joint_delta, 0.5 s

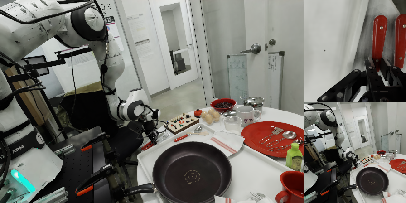R joints 32 67 -1 -112 -1 180 20, 427 264 20, 0 -1 -100, -22 97 -1, 15. Camera 259 -473 548, 28 90 -34, 89 -38 -27

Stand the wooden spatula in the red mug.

R496494503495499504498510
